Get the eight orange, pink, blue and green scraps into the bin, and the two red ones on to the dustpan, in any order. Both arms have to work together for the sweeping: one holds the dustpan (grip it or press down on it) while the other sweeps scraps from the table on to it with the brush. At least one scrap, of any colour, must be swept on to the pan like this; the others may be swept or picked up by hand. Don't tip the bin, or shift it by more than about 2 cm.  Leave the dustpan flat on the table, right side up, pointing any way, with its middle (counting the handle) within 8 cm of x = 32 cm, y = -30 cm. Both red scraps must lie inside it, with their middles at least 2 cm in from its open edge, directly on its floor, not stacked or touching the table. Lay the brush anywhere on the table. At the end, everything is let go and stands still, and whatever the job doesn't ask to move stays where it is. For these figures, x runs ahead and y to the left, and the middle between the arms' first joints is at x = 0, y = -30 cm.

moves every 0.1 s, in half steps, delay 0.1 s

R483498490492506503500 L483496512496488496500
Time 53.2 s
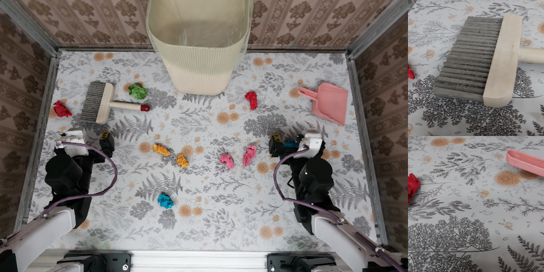C575 R571667299506538592600496496096 L411670300484541590599508513095

R464496482481514506500 L465494527493474493500
R448490473473524511500 L444486543489458489500
R448476473469534513500 L431480554487448487500
R459480468463542512475 L421488547483440484475
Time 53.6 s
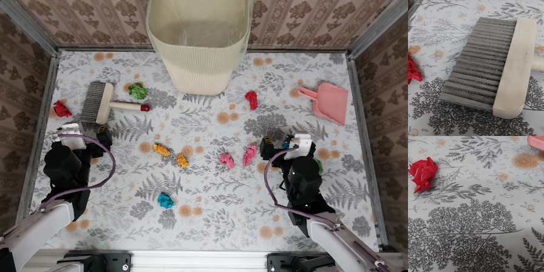C575 R559665296506549587600501492090 L406666308474545585596504528089

R466496457455548512475 L418500538480436482475
R471508447451550509487 L413510532476434482487
R472510441451550509500 L409512527476432482500
R474518439449550507500 L409516523475432484500
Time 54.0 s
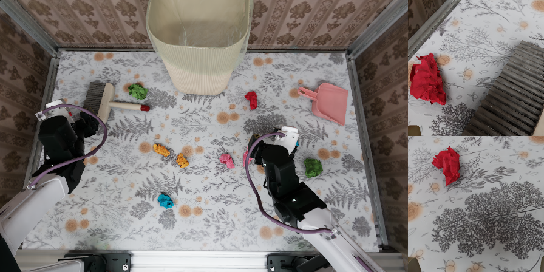C575 R549662293512564576597508478071 L397665317459554574587499549071

R474526435445548505500 L412518520475432484500
R474528433447546503500 L425536507477446488500
R474526433449544503500 L438550496481458492500
R486536440460536498500 L458546482484472496500
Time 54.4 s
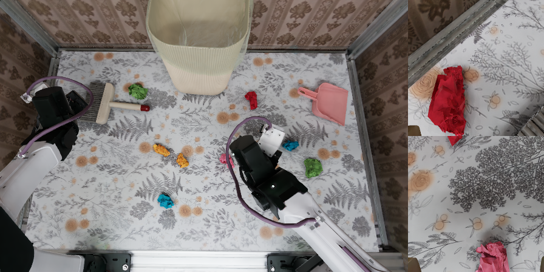C575 R539664288519580557591507460071 L388667323447563557572498569071

R493546447468528497500 L471528483490480499500
R506538456476520494500 L479502492496486502500
R511522471484512494500 L478490498500488504500
R510506483492508495500 L478488500501490506500
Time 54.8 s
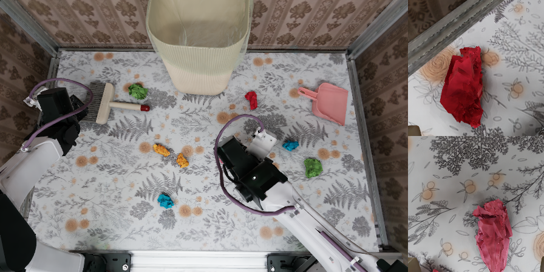C575 R537669283523586546587503450071 L386672321446566552569500572071

R507500489494506495500 L480490498499490506500
R507498489494504495500 L480492498499490506500
R507498489495502493500 L480492498500490504500
R507498489495502493500 L480492500500492504500
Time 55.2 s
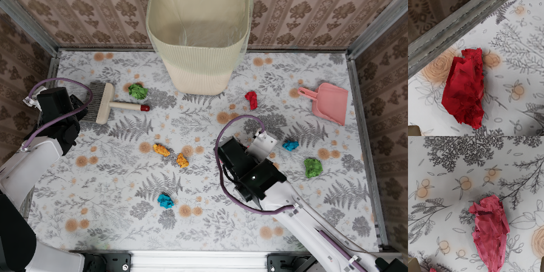C575 R537669283523586545586504449071 L386672320446566552569500573071

R507498489495502493500 L482492500500492504500
R507498491495502493500 L482492500500492504500
R509498491495502493500 L482492500500492504500
R507498491495502493500 L480492500500492504500
R507498491495502493500 L480492500500492504500
R509498491495502493500 L482494500500492504500
R507498491495502493500 L484496496500492504500
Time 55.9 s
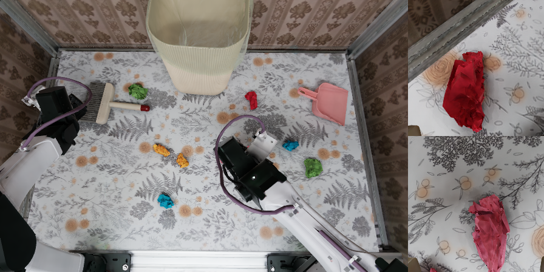C575 R537669283523586545586504449071 L386671321445566552568500573071

R507498491495500493500 L486498499500492504500
R509498491495500493500 L486498499500494504500
R509498489495500493500 L486498499500494504500
R507498491495502493500 L488498499500494504500
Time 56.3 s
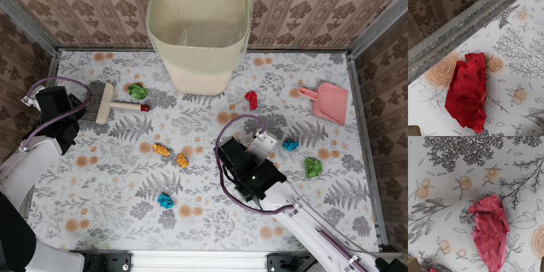C575 R537669283523586545586504449071 L385671321444566551568500574071

R507498491495502493500 L488498499500494504500
R509498489495502493500 L488498499500494504500
R509498491495500493500 L488500499
R509498491495500493500 L488498499
R507498491495500493500 L490500499
R507498491495500493500 L490500501
R509498491495500493500 L492498501
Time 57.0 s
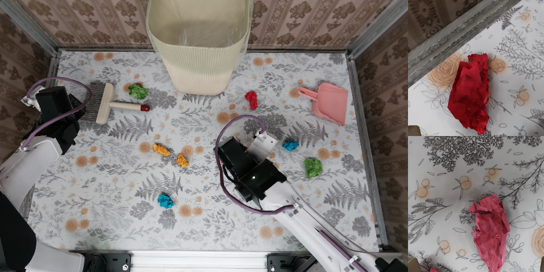C575 R537669283523586545586504449071 L385671320444565551567501574071

R514528499495500493500 L483506506493496493510
R517560508495500493500 L475510512487496487510
R523588514493500491500 L470524515478498476505
R528606519493500491500 L475540510471500467500
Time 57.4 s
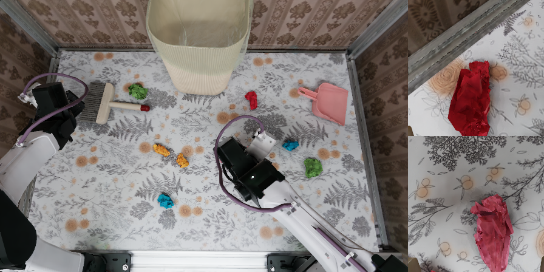C575 R537675283524587544586503449071 L381670323444568548565500576080

R524584520497500494500 L488556503466502460500
R518560522 L496566496462504458500
R510536517 L501580492467504465500
R509528509 L499590492474504473500
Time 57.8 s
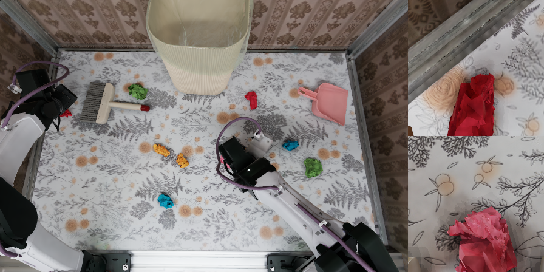C575 R539686287524586544586502448071 L376678327456582537565500576080

R510526499498500496460 L501584490482504482500
R513526493496500496460 L500568496489504487500
R515524491495500493460 L502542502495504491500
R517522492495500493467 L501526506499502494500
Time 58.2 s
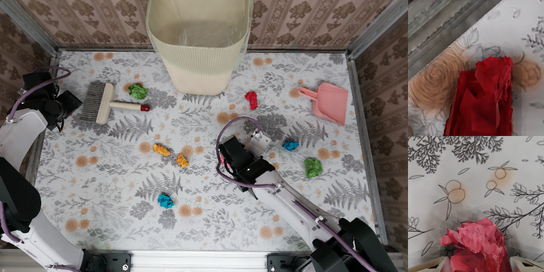C575 R539687288523586545586504449034 L376687325461587531565502576080

R515522491495500493468 L499522508500502496460
R517522492493500493468 L499524508502502496460
R515486491497498494468 L500524504500502496460
R515452493499496492490 L500524502500502496460
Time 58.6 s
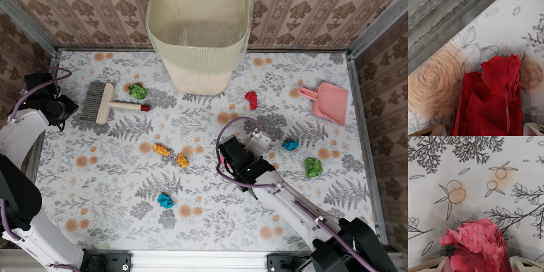C575 R539687288523586545586504449034 L376688326461586532565501576037

R512408501507490491490 L500524500498502496464
R507366511517486490490 L502524500498502496464
R499338526527480489490 L503490486498504496464
R499334532530478485490 L505454474498504496490
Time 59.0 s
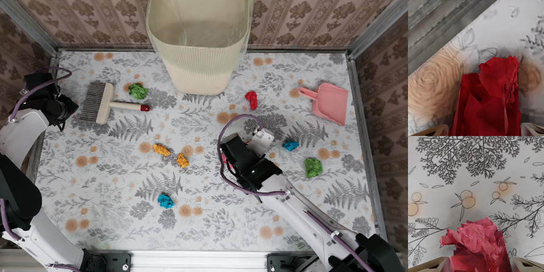C575 R538673290519583553588509454034 L376688326461586532565501576037

R499344532530476481490 L527418454498520496490
R499352530528476479490 L548382436498534498490
R497350532530476479490 L583372432500550498490
R497344536532476479490 L606382438502560498490
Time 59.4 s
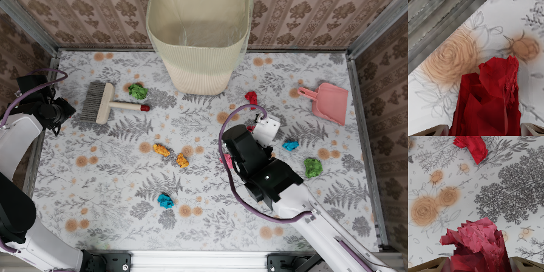C575 R535649297514572568594512469034 L381673318465586537574501568037

R494340538534476479490 L633426437496566498490
R494338538536476481490 L655462435492570497490
R494336538536476481490 L661486433490570497490
R494334540538476484490 L657494431492570497490
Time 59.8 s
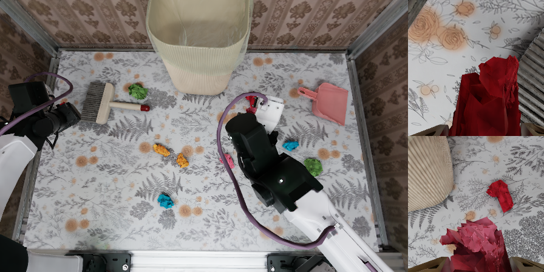C575 R532632303509562578598510482034 L399666310476586544589501545037

R490328541541476488490 L651500434496568498490
R490324543541476490490 L649510436500568496490
R489324547543476492490 L644528444502566496490
R483326549543474492490 L639538451506566497490
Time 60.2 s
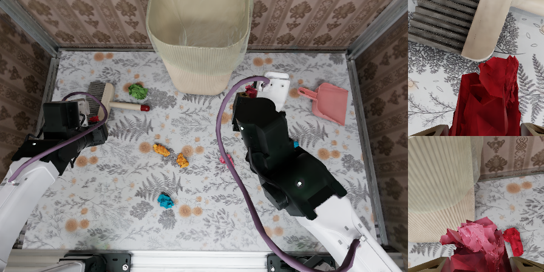C575 R529605310500544590600507497034 L424671298492589545599503511037

R472350566541474492490 L616554467509558495490
R460374583537474490490 L592564479511550495490
R447426607531476489490 L559552496513534493490
R440464619527476491490 L539546508513524493490
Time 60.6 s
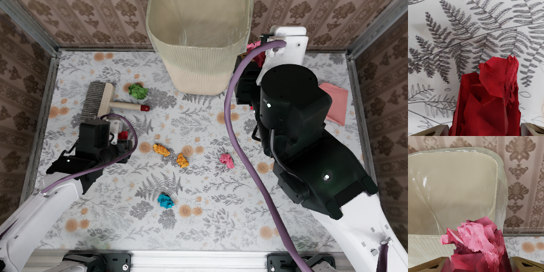C575 R524588320491529595600504508034 L435680293501589545600503492037

R440502621521482494490 L527538511511516495490
R440520621516488498490 L524536506507514495490
R445524613516492500490 L522522502505512494490
R449522608516496504490 L522514500505512494490
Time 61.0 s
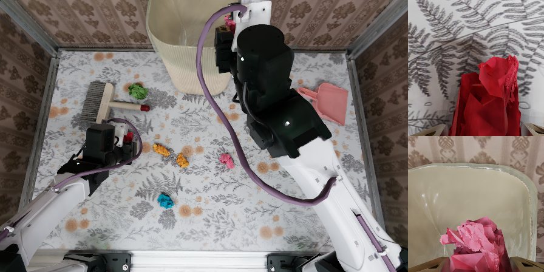C575 R514596339486527595599499514034 L436685294503588547599503489037

R463512589514498503490 L520508498502510496522
R473504572514498503490 L519508494502510496522
R488490543512500503490 L519510492500510496520
R500482524510500503490 L517510492500510496500
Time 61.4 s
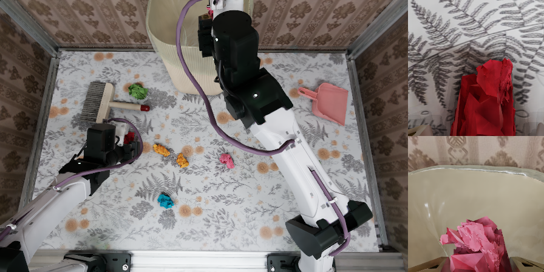C575 R508602351485525596599499516034 L436685295503587549599502489057

R505476513510500503490 L518480484498508496500
R505478511508500503490 L518450478498508496500
R505482511508500503490 L531424471498486496500
R505482511508500503490 L545398474502464496500
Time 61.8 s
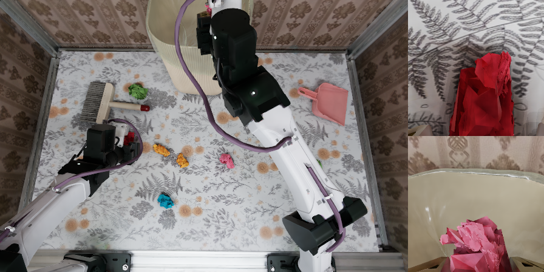C575 R508602351485524596599500516034 L437682293503588547599502489057

R505482511508500503490 L560402478504444496513
R505482511508500503490 L557422473500428496513
R505482511508500503490 L549450467496418498507
R505484511506500501490 L546466464494412501500
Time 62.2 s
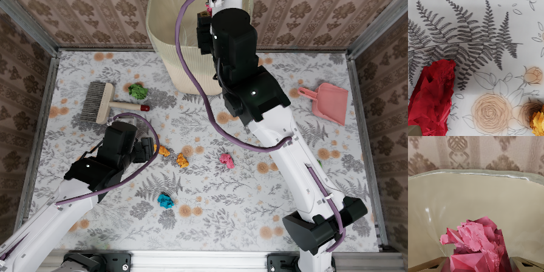C575 R508601351485523596599500516034 L451667292495586551599498513069

R501488508 L548488464492408503500
R497498506 L546498460491408505500
R496506504 L542504458493410507500
R496510504 L538504459495412508500
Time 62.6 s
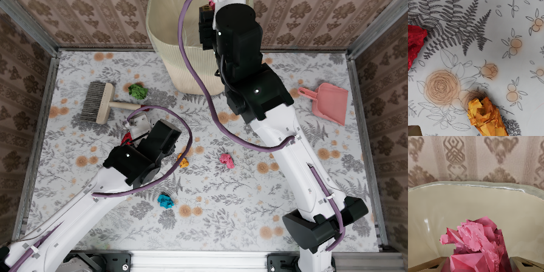C575 R509598352485521597599500515034 L466665291479587544586496550070

R496508504 L518518462495430510500
R498506502 L500532462495448512500
R496506502 L477526464493466513500
R498508502 L476512474495480514500
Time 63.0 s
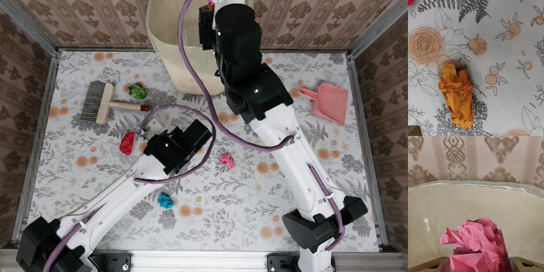C575 R509599352485521597599500515034 L471670289468588535568496573070

R498506502 L482498480497490512500
R498508502 L485494485497496510500
R498508502 L485496485497498512500
R498508502 L487496485495500512500
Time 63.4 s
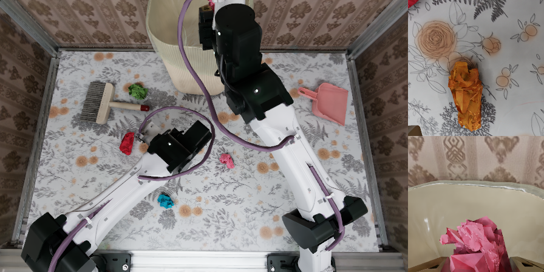C575 R509599352485521597599500515034 L471670288466588534565496576070

R498506502 L487496485495502512500
R498506502 L487496485495502512500
R498508502 L488498483495502512500
R498508502 L487498485495502512500
R498506502 L488498483495502512500
R498508502 L488498483495502512500
R498508502 L488498483495502512500
R498508502 L487498485495502512500
R498508502 L487498485495502512500
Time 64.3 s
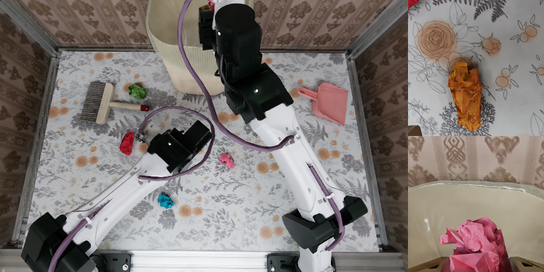C575 R509599352485521597599500515034 L471670288466588534565496576070

R498508502 L487498485495502510500
R498508502 L487498487495500510500
R498508502 L489498487495500510500
R498508502 L489498489495502510500
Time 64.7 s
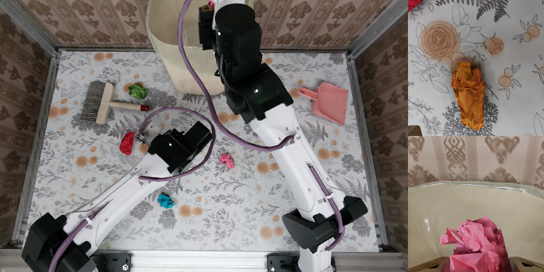C575 R509599352485521597599500516034 L470670288465588533565497576070

R498506502 L491498489495502508500
R498506502 L491498489497502508500
L491498489497502508500
L491498491497502508500
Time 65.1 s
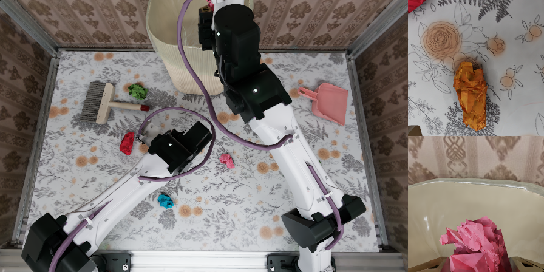C575 R509600352485521597599500516034 L470670288465588533565497576070

R500496498 L491500489495502508500
R500496498 L491500489495502508500
R500496498502500502540 L486530497495502508500
R500496498502500502540 L480560502495502508500
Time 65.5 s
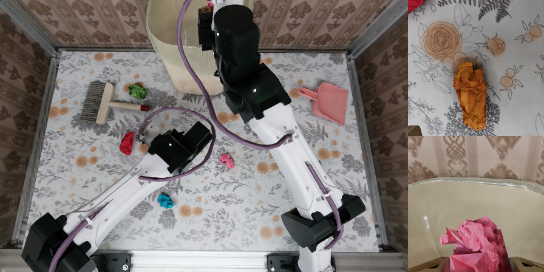C575 R509600353485521597599500516039 L470670288465588533565497576070

R500496498500500500540 L473590509495502508500
R500500496500500500510 L471608511495502508500
R527500470492508501505 L470592517497502506500
R554500445485514505500 L476568518
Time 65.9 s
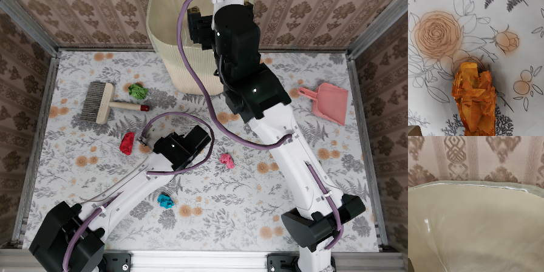C575 R509601353485521597599500516080 L468683288463588531565500576070

R585494410477526508500 L485542513
R614454384478536516500 L487532507
R633440372480546520500 L486528501497504506460
R639460369478550520500 L482530496495502508460
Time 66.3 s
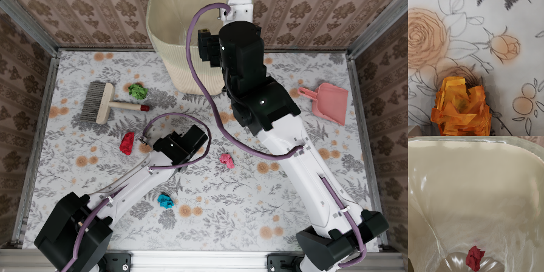C575 R519604341493534594600504506080 L468686291465587534565496576051

R635516374470552515490 L478526494495502510460
R628562380463550512490 L479522492495502510469
R617596389459550510494 L479520492495502508474
R611606394459550512500 L477520490495502510474
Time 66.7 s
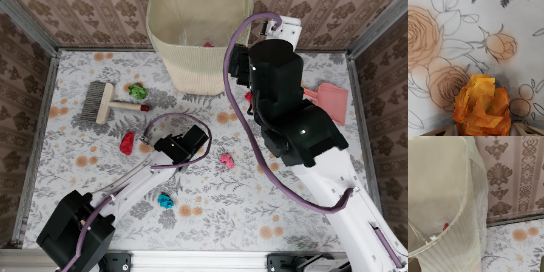C575 R535609325509547588598511485071 L469687291465587534565496576027

R604606398463552512500 L477482492497506510474
R600604397465552513500 L479444492501510510490
R598604397467552511500 L482398502511524513490
R596602399469552509500 L485352511521536512490
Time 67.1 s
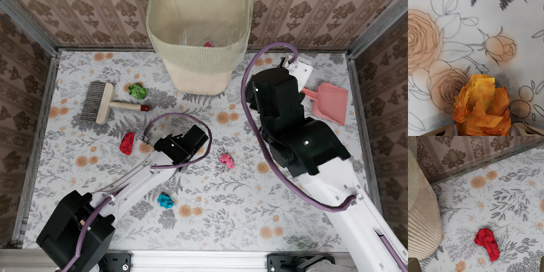C575 R548631313523566571591511460071 L468682292466586538569495573027

R596600399469552509500 L492324523531546513490
R594598399469552509500 L491324527534550517490
R592598398469550509500 L495340530534554521490
R586600396467548509500 L503350534534556521490
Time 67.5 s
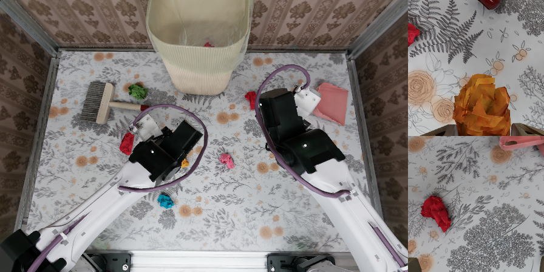C575 R559647304532577556581508441071 L468658296472578556581487557027

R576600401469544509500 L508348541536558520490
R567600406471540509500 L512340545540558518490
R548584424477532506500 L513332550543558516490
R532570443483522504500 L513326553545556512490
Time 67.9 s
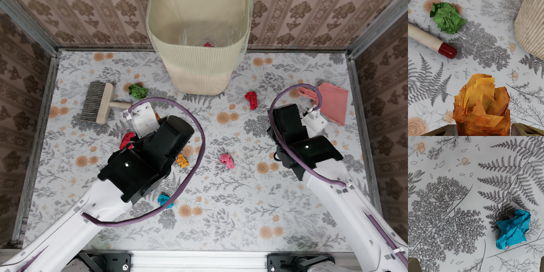C575 R569664293537585537568502427071 L470639301485566573595488530027

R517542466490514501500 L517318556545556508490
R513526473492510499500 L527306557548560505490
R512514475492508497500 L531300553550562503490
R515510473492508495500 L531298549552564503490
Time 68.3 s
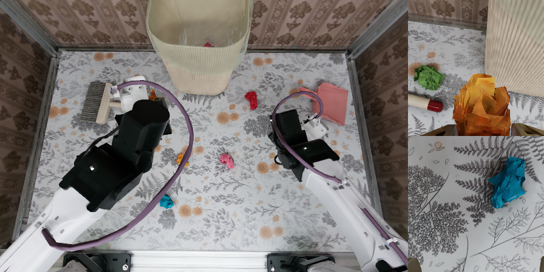C575 R569668292536586536565504424071 L471618310501553585599490505027

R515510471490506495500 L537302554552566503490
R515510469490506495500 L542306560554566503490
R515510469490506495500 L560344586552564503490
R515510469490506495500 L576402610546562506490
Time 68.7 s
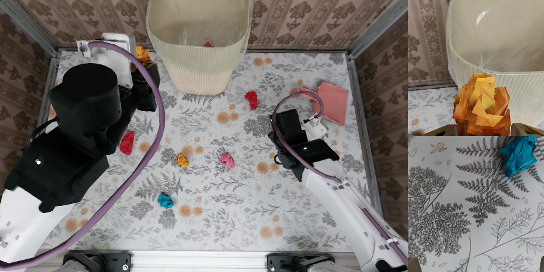C575 R569668293536586536565505424071 L474590322525532592597494476027

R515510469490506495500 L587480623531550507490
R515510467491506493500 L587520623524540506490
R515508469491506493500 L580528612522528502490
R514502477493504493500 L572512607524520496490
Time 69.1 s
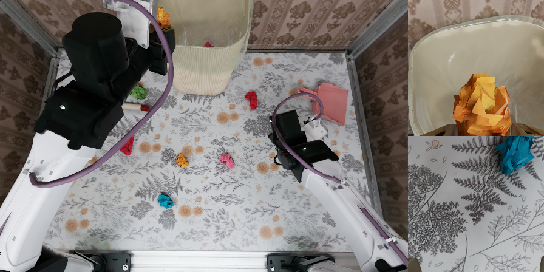C575 R569669291536587535564504423071 L484600340536533588593499463027

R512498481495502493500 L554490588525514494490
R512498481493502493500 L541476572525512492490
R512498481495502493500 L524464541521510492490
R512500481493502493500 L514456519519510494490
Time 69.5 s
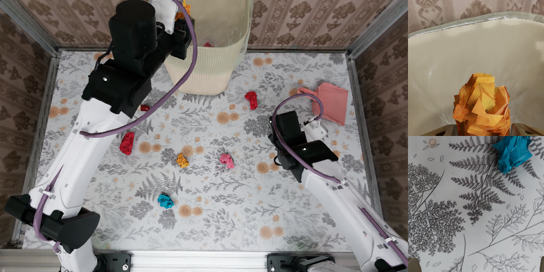C575 R569669291536587535564504423071 L491606353538530588592499460027

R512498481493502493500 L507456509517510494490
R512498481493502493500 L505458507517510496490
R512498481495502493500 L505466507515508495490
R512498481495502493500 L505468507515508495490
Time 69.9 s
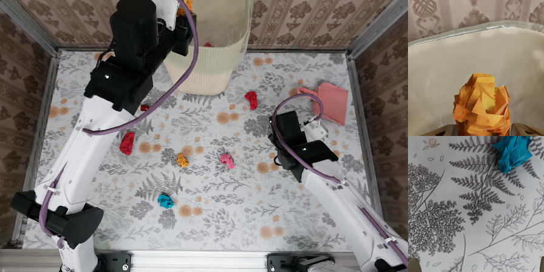C575 R569669291536587535564504423071 L492604353539528588592499460026

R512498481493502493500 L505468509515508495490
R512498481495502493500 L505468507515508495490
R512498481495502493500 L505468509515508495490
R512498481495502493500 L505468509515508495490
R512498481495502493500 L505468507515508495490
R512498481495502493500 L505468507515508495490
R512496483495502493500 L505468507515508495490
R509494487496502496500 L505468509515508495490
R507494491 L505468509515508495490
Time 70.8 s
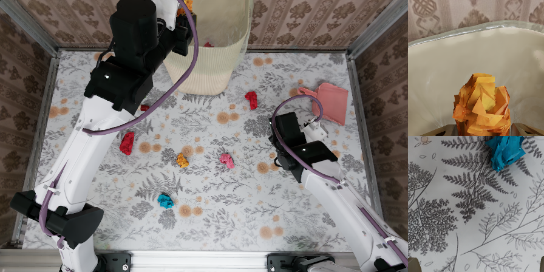C575 R570670290537587532564501423071 L492604353539528588591499459026

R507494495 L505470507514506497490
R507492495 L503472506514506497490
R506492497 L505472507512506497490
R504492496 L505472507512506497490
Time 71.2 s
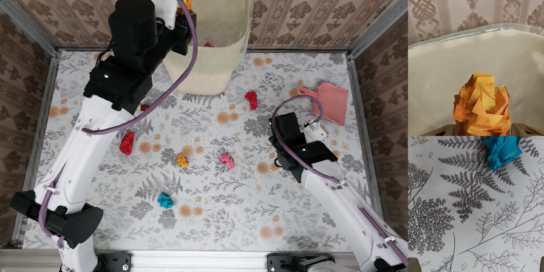C575 R570670290538587532564501423071 L492603353540527588591500459026

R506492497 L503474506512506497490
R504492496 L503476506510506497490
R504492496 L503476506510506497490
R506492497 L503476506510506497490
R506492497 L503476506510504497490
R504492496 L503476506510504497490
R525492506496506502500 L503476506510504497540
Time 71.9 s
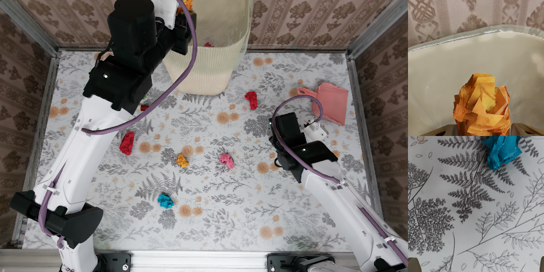C575 R570670290538587532564501423071 L492603353540527588591500458026

R545492514493512507500 L503476506510504497540
R568490529489518513500 L503476506510504497540
R570490543488520521500 L503478506510504497516
R560496544486516523500 L472472495504500498511
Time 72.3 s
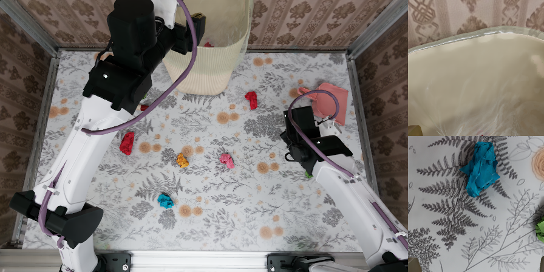C575 R583668294538589524551502414071 L492602353541525588591500458078

R551500535484512523500 L441472486496496500500
R528536523486502519500 L402466470484488500500
R511568513489496513500 L376458452474484503500
R501592510493492509500 L366454433470480503500
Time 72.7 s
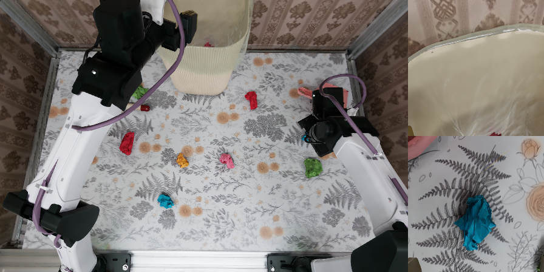C575 R591671297534593517545500411071 L480603354535532588593499463079

R500604516497490508500 L365450421470480501500
R504586524501492506500 L375480420468480499515
R505564531505494507500 L381512422466480499515
R499540532510494505500 L404562430462480500508
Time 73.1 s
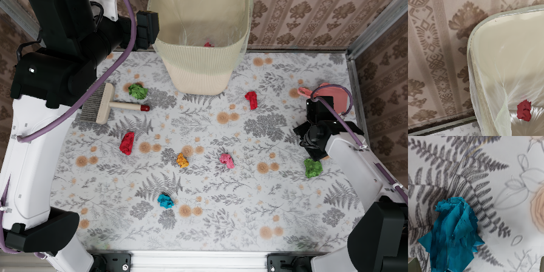C575 R592686296532594513546496411071 L457600347522545586597497477094

R495530526508494505500 L421604440458480500500
R492526519506494505460 L445626450458480500500
R492524515504494504460 L454630457462478500500
R493522511502494504460 L459620462466476501500
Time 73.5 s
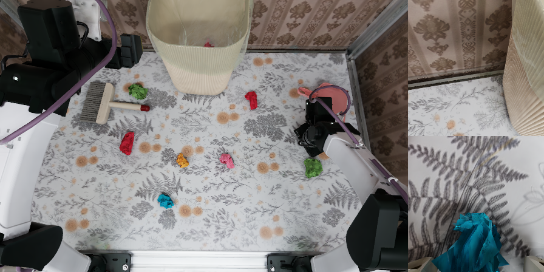C575 R592687298532593515546499411039 L449620342516562576599495484094

R493520509500494504462 L459608466470472503500
R493520507500494504462 L464602474474470503500
R491520507500494504462 L470614481471468505500
R489482509502490504490 L479638486467468507500
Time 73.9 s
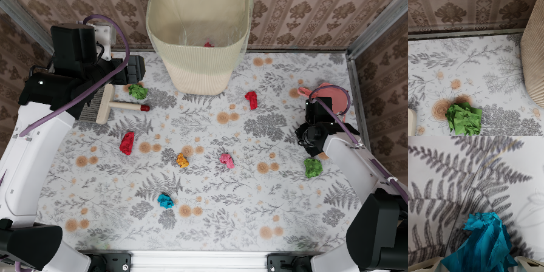C575 R592687298532593516546499411039 L445635339507573568600494495094

R487444511506488503490 L489660491461468506500
R472402521514476497490 L495668485461470506500
R459358534527466493490 L500658480463474506500
R441332551537458488490 L502620476471480507500
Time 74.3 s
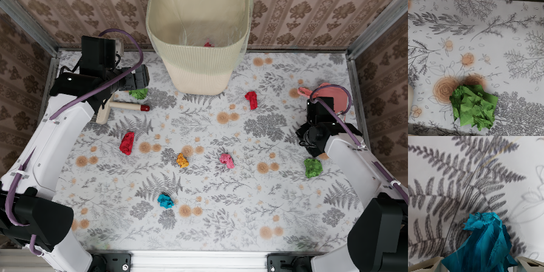C575 R591681298532592520551501414039 L444658341498582557600496509094

R428328559542452484490 L503594474479484506500
R424340561540452480490 L498560476485488507500
R426348561538452480490 L496538476489492505500
R426348563540452478490 L498528478491494505500
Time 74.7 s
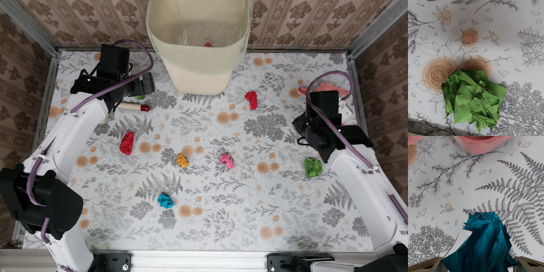C575 R580660305531585543569511429039 L444666341495585552599498514094

R425338567544452478490 L500528478491496505500
R423330569550452479490 L500528478491496505500
R420322575554454479490 L498528478491496505500
R418316574556454479490 L498528478491496505500
